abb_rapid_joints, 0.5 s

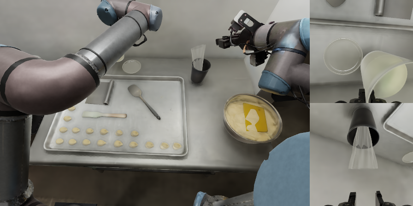R joints 67 -85 112 -155 -50 -37, 662 -252 319, 70 41 -59, -50 87 1, 30. L joints 67 -47 54 -102 -73 -23, 822 190 189, 20 23 -95, -5 97 22, 8. Camera 87 -8 752, 53 3 -85, 4 -100 -1
T_ROB_R: MoveAbsJ [67.2,-85.4,112.1,-155.2,-50.1,-37.3], vmax, fine, tool0;
T_ROB_R: g_MoveTo 30.3;
T_ROB_L: MoveAbsJ [67.2,-47.3,54.0,-102.1,-73.3,-22.6], vmax, fine, tool0;
T_ROB_L: g_MoveTo 7.5;

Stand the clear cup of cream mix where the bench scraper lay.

T_ROB_L: MoveAbsJ [69.8,-47.6,57.7,-106.3,-73.6,-19.9], vmax, fine, tool0;
T_ROB_L: g_MoveTo 7.1;
